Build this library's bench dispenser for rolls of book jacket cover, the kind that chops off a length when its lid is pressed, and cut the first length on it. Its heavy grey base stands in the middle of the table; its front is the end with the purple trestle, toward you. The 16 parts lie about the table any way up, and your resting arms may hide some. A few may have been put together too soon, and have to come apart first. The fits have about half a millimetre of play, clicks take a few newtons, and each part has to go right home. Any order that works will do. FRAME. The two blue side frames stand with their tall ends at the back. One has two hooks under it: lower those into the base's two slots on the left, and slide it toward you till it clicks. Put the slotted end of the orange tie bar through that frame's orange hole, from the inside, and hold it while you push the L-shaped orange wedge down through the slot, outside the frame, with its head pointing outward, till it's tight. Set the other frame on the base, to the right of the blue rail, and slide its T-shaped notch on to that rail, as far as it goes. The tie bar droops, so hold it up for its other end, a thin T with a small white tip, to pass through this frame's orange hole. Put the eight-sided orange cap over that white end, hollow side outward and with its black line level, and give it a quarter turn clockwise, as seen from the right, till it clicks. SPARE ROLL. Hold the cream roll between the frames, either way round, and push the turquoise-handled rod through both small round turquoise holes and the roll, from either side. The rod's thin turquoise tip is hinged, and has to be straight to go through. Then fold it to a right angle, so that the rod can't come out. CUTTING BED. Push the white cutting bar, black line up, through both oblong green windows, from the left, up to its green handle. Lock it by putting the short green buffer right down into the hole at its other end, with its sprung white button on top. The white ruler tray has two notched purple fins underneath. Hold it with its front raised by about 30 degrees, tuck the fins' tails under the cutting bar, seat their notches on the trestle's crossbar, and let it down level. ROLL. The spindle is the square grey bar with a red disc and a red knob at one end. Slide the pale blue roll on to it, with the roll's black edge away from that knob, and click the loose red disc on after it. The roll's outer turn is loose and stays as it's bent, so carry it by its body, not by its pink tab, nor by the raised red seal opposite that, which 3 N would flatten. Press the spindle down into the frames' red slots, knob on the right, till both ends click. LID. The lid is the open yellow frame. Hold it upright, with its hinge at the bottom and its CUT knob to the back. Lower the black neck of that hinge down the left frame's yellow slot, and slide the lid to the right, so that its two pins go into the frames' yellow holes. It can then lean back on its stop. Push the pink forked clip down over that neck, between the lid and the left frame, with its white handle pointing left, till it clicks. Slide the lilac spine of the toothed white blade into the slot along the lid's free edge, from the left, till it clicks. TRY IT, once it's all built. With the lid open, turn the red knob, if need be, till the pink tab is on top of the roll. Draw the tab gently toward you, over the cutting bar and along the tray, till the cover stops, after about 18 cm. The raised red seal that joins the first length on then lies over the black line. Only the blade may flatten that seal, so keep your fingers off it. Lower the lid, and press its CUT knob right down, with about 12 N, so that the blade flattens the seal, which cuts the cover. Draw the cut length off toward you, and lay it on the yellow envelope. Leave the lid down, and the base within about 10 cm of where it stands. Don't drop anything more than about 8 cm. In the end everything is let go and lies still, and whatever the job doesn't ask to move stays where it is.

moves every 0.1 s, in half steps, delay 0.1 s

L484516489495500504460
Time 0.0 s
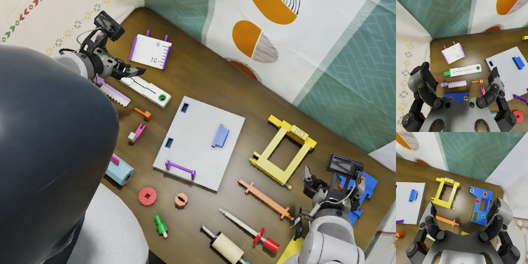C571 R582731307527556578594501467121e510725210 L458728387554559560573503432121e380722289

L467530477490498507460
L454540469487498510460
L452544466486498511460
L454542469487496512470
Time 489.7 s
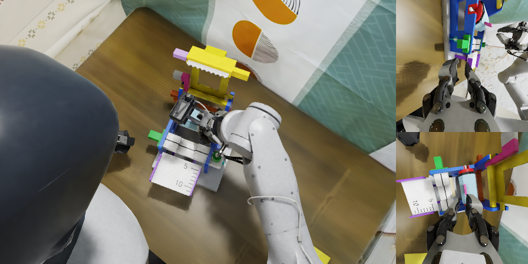C571 R504740341458583538547484587014e550699242 L459750333586551504551414491013e351663346

R503506508517482482500
R502506503514486485500
R501502502507492492500
R498504497e507490500
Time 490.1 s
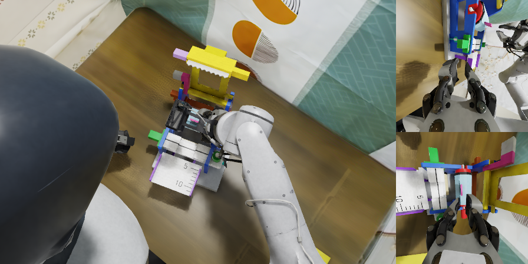C571 R505741343463583542535471589014e551697241 L459750333586551504551414491013e351663346

Re507490500
hold
hold
hold
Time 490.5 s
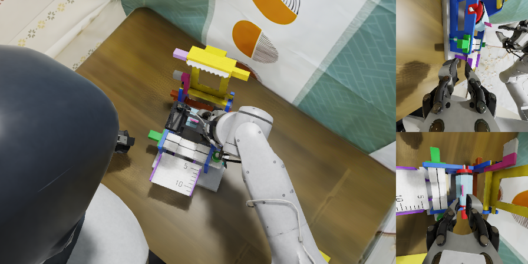C571 R505741342463583542535471589014e551697242 L459750333586551504551414491013e351663346

R496512508
R490522513502502499500
R487520510
R486516505e506486511
R492516509e511480512
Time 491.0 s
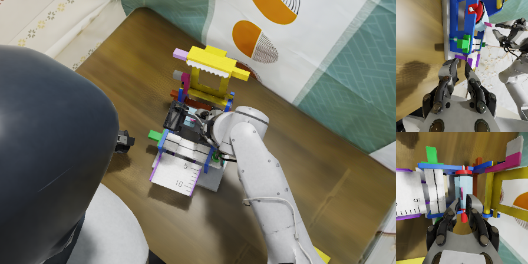C571 R502745345463582543536471588014e550697243 L459750333586551504551414491013e351663346

R500514507
R499512506
R493510508
R493512508
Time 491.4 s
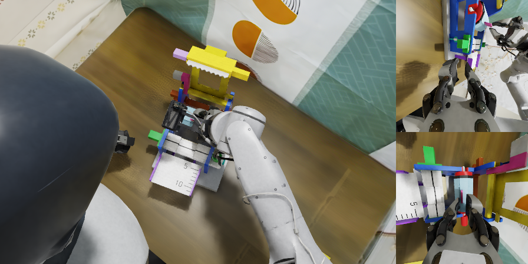C571 R502747346464583543536470588014e551695245 L459750333586551504551414491013e351663346

R492514506e506486511
R494508502e510480507
R503502500500498497487
R503500500502500499487
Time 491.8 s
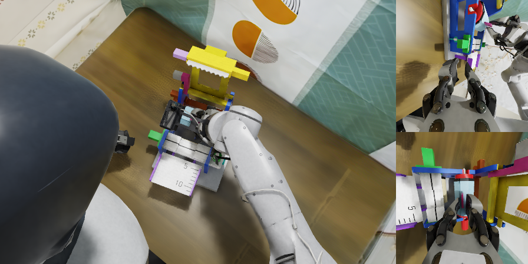C571 R501749347463583542536470589005e552694246 L459750333586551504551414491013e351663346

hold
hold
hold
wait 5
R498500494490500503498 L507478510506502495500
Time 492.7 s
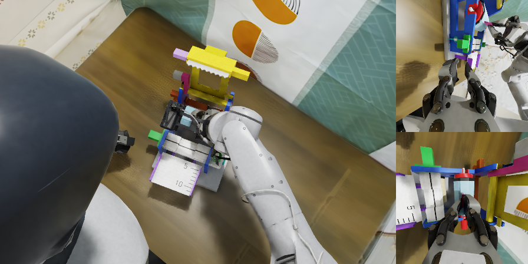C571 R501749347464583543536470588003e552693246 L459750333586551504551414491013e350662346

R496500485480498507498 L516456521514506492500
R496500485479498508498 L525440529520510490500
R496502485479500508498 L528436534523510487500
R497502490484500505498e507472522 L525446529520508490500
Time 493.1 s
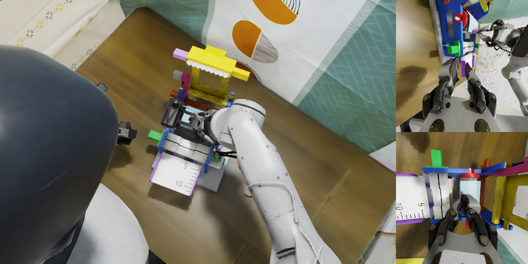C571 R500749342458586530536486592003e552691249 L463740338589544505544413477013e349660345

R498500487484500505498e508470521 L525450529522510489500
R497498482482498506498 L529444535526512488500
R499500488488498504498 L523460530518508491500
R497502482 L524462532522508489500
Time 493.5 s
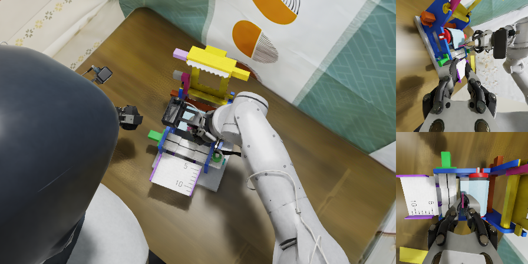C571 R499749339454586520536498593003e553688251 L468731344593537505536415462013e348658345

R491504472 L531458537528512487500
R488506464e514490479 L537456545531514484500
R488506464e516488481 L535462543531514484500
R489504463 L535470543531514484500
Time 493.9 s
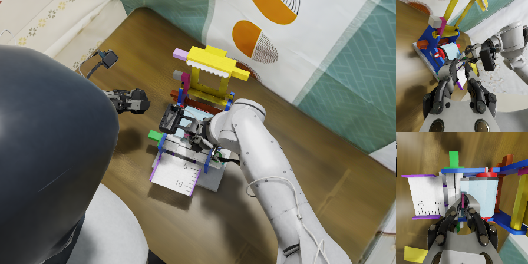C571 R496750333454587520536498593003e555687248 L474723351596526502523422442013e351658347

R488502464 L537472542531514484500
R488506464 L535476543531512484500
R488506464 L535480543531514484500
R487506462 L535488543530514487500
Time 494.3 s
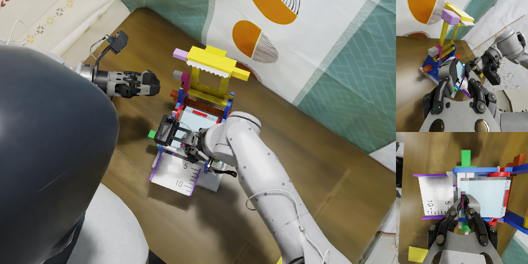C571 R494751326454587520536498593003e557687243 L481718359599515497507435424013e358659352

R488506461 L535492543530512487500
R488506461 L536500541531514484500
R488506464 L534510542529514485500
R488506464 L534524542530512487500
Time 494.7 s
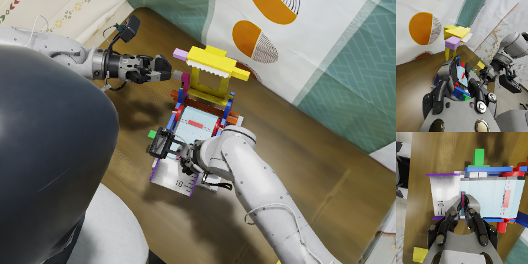C571 R491752319454587520536498593003e558687238 L488717368599505489493454412013e368663356

R489504466 L532528539528512487500
R492504476 L520522523515508494500
R492504476 L516520521512504496500
R492504473 L516518518512506493500
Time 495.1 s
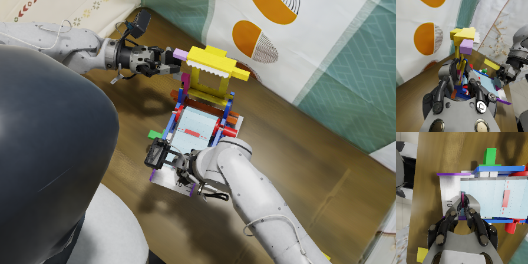C571 R489752314454587520536498593003e559688235 L492721374599501483484469406013e378669358

R493504478 L514518512511506494500
R494504482 L506510505
R494502482
R496502485
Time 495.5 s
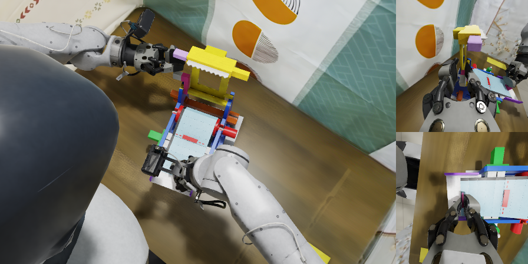C571 R488753310454587520536498593003e559688232 L494723376598499481481473405013e382671358

R496502488
R496502488
R496502488
R496502488
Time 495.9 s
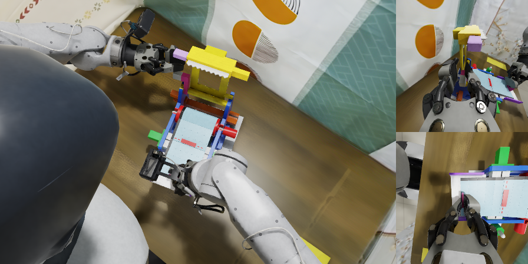C571 R487753308454587520536498593003e559688231 L494723376598499481481473405013e382671358

R496502488
R496504488
R498502491
R499502496
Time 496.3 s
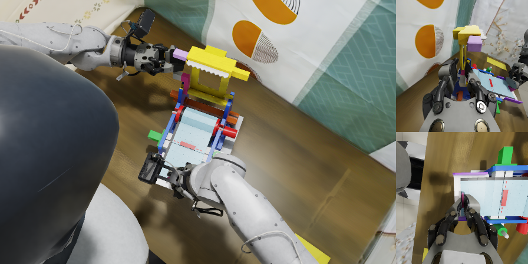C571 R486753306454587520536497593003e559688230 L494723376598499481481473405013e382671358

R499502496
hold
hold
hold
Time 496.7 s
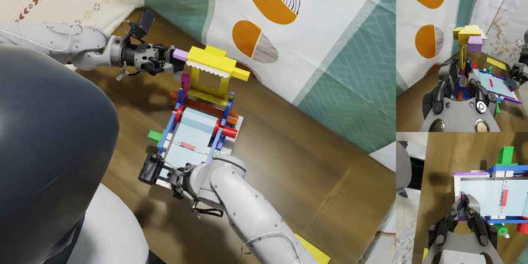C571 R486753306454587520536498593003e559688229 L494723376598499481481473405013e382671358

hold
hold
hold
hold
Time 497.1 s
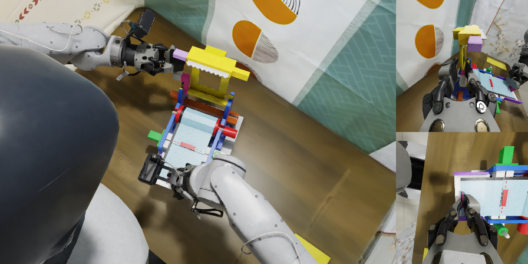C571 R486753306454587520536498593003e559688229 L494723376598499481481473405013e383671358

hold
L509500498
L518500497
L525500496
L528500497
L531500494498498501500
